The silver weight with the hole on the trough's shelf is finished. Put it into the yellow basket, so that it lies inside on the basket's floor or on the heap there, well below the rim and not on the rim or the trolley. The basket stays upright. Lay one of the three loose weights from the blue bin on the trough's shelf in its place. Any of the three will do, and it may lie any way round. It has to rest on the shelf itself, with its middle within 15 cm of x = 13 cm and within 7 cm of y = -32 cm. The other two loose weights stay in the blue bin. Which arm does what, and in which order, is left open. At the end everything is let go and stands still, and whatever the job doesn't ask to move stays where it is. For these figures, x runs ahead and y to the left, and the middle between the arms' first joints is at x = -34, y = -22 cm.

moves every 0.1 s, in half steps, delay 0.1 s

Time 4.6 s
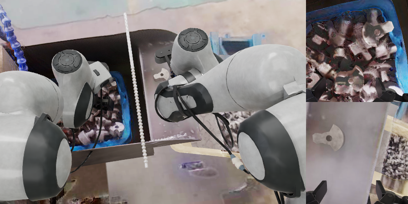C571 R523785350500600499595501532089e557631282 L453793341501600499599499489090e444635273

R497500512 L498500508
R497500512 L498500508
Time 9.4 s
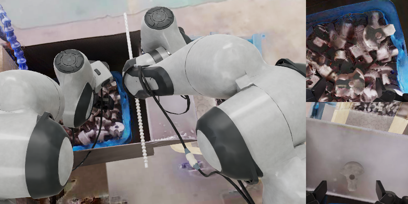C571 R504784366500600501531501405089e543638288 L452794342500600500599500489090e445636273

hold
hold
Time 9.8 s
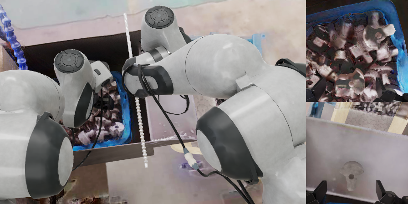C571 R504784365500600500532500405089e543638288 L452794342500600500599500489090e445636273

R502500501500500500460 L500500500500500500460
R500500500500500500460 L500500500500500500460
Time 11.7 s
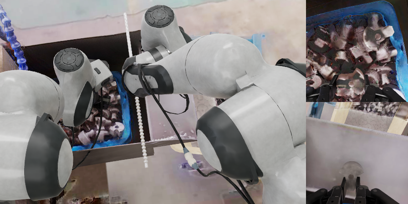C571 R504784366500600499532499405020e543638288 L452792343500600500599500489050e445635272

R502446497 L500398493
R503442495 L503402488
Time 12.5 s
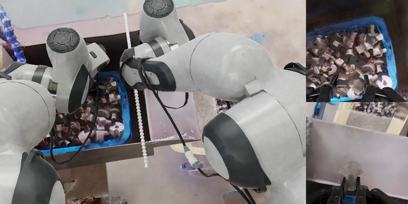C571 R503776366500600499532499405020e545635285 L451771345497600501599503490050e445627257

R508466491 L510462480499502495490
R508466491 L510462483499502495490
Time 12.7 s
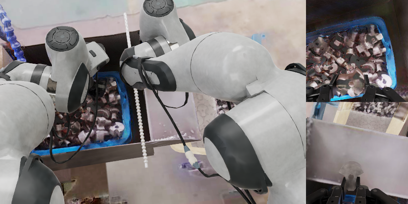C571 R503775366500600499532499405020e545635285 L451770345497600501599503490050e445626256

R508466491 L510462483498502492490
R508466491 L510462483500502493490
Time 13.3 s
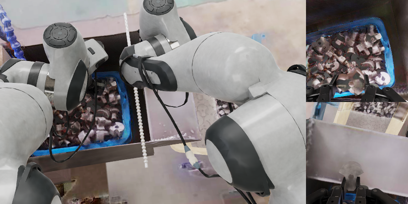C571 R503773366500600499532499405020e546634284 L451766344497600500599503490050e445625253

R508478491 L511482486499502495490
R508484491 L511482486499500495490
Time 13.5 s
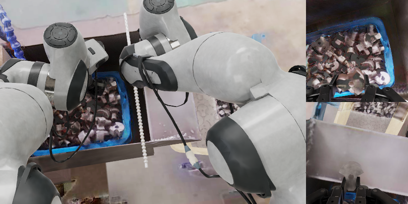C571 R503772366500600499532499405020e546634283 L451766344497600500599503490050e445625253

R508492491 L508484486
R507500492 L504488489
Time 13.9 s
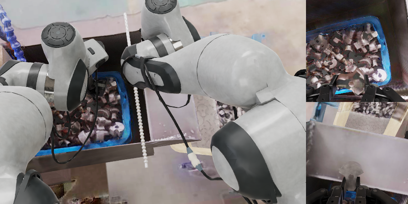C571 R504770365500600499532499405020e548632281 L452764343499600500599501490050e445624250

R499504506
R498504508 L501504503
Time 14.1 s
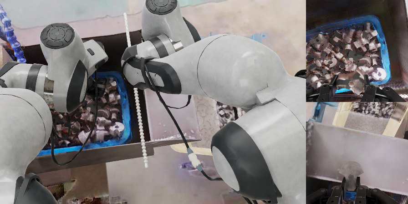C571 R505770364500600499532499405020e548632281 L452763342500600500599500490050e445624249

R498504508 L500502504
R498504508 L500502504
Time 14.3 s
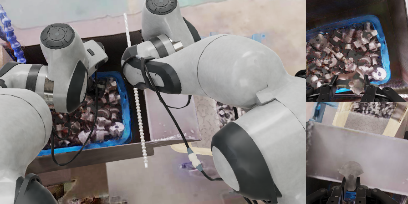C571 R505770365500600499532499405020e548632281 L452763342500600500599500490050e445624249

R496504507 L500502504
R496504507 L500502504
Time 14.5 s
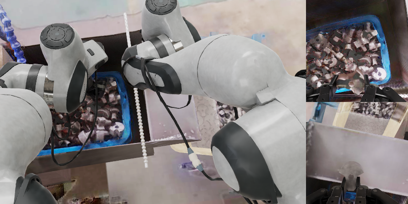C571 R505770365500600499533499405020e548632281 L452763342500600500599500490050e445624249

R497504505 L501502505
R497504505 L501502505
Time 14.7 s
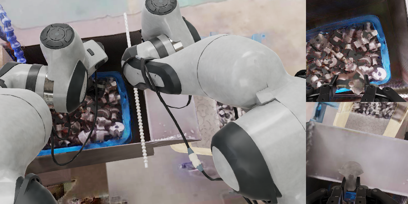C571 R505770365500600499533499406020e548632281 L452763342500600500599500490050e445624249

R498504503 L501502505
R498504503 L501502505
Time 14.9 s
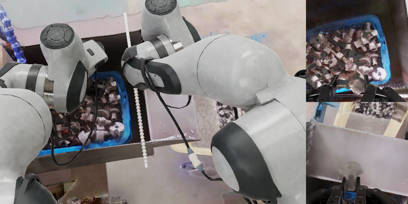C571 R505770365500600500533500406020e548632281 L452763342500600500599500490050e445624249

R498504503 L501502505
R516502500 L504492505
R536500498 L509480505
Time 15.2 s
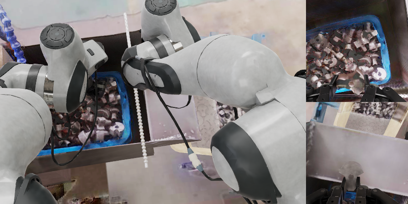C571 R505770365500600500533500405020e548632281 L452763342500600500599500490050e445624249

R565498492 L517464506500502500490
R586496484 L524450503
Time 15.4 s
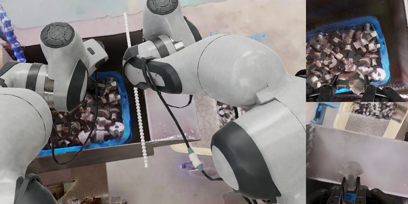C571 R507770366501600500531500405020e548632281 L453763343500600500599500490050e446624249

R581492481 L522452499
R587486475 L527446498
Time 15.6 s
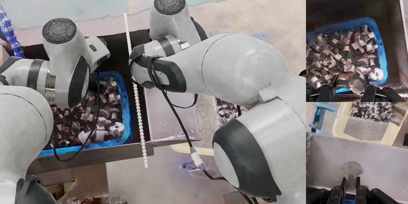C571 R512772366501600499530499405020e549632281 L454760344500600500599500489050e446623248

R590480470 L531446495
R597478467501496503490 L538444495
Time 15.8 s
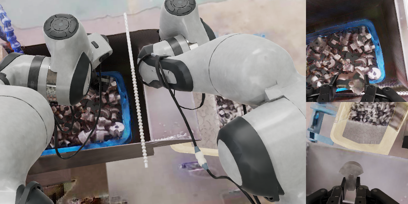C571 R517772366502600499530499405020e550632281 L456758344500600500599500488050e446623247

R575478468502496504490 L531456495
R578482467502494504490 L535460496
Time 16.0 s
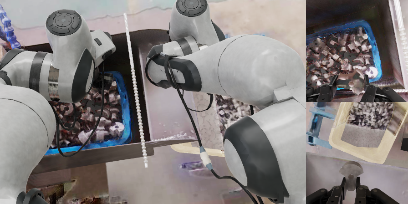C571 R525772365502600499530499404020e553630280 L459754344500600500599500487050e447623245

R581486467500494504490 L542462497
R592490464500494504490 L549460499
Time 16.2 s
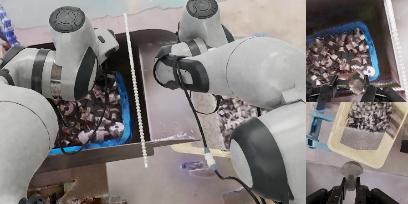C571 R530772364502600500530499404020e555629278 L461751344500600500599500487050e447622244

R574488470500494504490 L540466499
R574492470501496505490 L543468498
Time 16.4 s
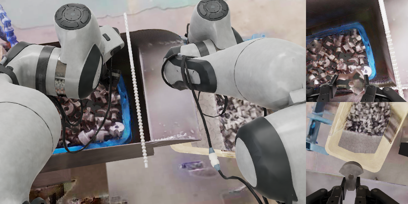C571 R536773363502600499530499405020e556629278 L464749345500600500599500486050e448622243

R574494470501496505490 L545472499500496500490
R584500469501496505490 L552472499
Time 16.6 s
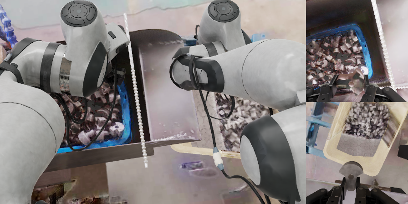C571 R542774362502600499530499405020e558628277 L467748345500600500599500486050e448622243

R564496471501496505490 L540476499
R567502470501496505490 L545478499
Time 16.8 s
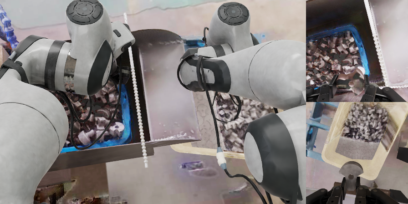C571 R548775361503600500530499405020e559628277 L471746345501600500599499486050e448622243

R567508470501496505490 L548482501499494502490
R577514469500496507490 L557482502499494502490
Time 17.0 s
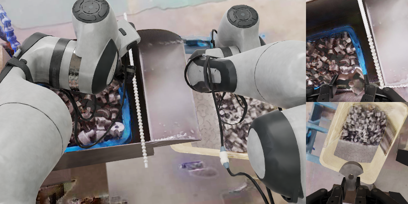C571 R552776361503600500530499405020e560628277 L473745346501600500599499485050e449622243

R560510473500498507490 L546486502499494502490
R557524476500498507490 L548492505499494502490
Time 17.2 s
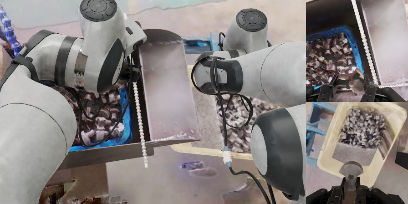C571 R559778359503600500531499405020e562628278 L478743346501600500599499485050e449622243

R553538478500498507490 L550498507499494502490
R557554478500498507490 L558500509499494502490
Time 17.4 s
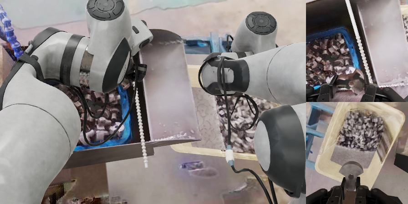C571 R564779358503600500531499405020e563628278 L481742346501600500599499485050e450622242

R545548483500498507490 L546504509499494502490
R540560487 L548508513498494503490
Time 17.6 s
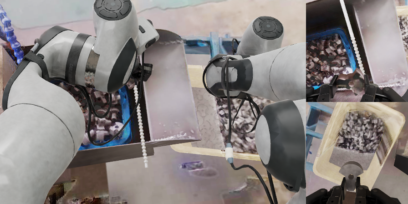C571 R568782357502600500532499405020e564629280 L485742346501600501599499485050e450622243

R534570490 L550510514498494503490
R532582489 L556512515498496503490
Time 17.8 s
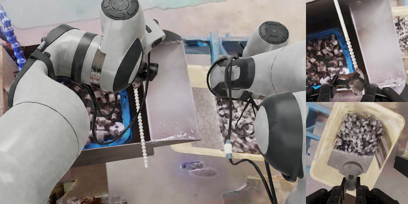C571 R572787356502600500532499405020e564631284 L488742346502600501599499485050e451623244

R521566492 L545512515
R519574495 L545516515500496504490
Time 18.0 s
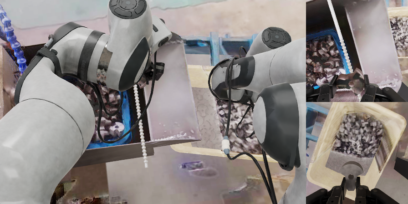C571 R574792355502600500532499405020e565633288 L492742346502600500599498485050e452623245

R516578500 L545522515499496506490
R517586503 L549526515499496506490
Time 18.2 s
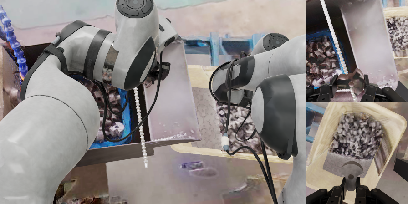C571 R576797354502600500532499405020e565636292 L496742347503600500599497485050e452624247

R512570503 L537522515500496507490
R512576503 L535528519500496507490
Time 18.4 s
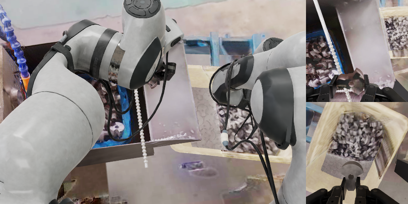C571 R577801354502600500532499405020e566639295 L498743347503600499599497485050e453624248

R511582504 L534534521502496508490
R511590504 L540540522503496507490
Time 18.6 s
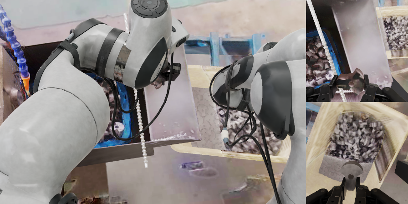C571 R579808354502600500532499405020e567644300 L502745347503600499599497485050e454625251

R508572502 L533536520503496507490
R508578502 L532542521503496507490
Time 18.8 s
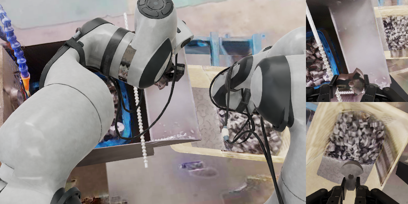C571 R580814354502600500532499405020e569648304 L505747347503600498599497486050e455626253

R508582502 L531548523503498507490
R507590504 L533554522506498506490
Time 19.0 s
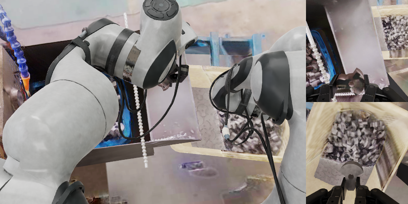C571 R581818354502600499532499405020e570652307 L507749347503600498599497486050e455626255

R503572502 L527546521506498506490
R503578502 L525552517504496505490
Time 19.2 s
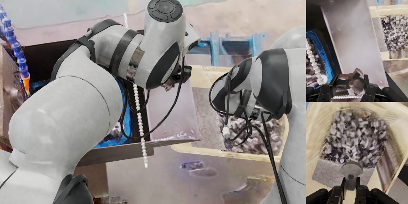C571 R581824354502600500533499405020e571656311 L509751348503600498599497485050e456628257

R503582502 L522554518503496507490
R503592502 L524560519505498508490
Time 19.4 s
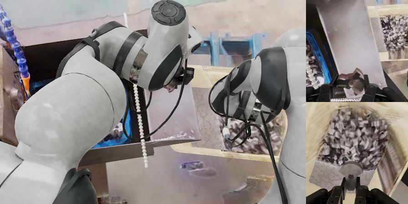C571 R582831354502600499533499405020e573663314 L511755348503600498599497485050e457629260

R502572501 L519550519506498506490
R502578501 L517554517506498506490
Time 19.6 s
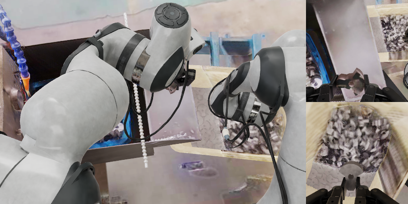C571 R583835354502600499533499405020e574667316 L512758348502600498599497485050e457630262

R501584503 L513558517504496505490
R501592503 L513564517506496506490
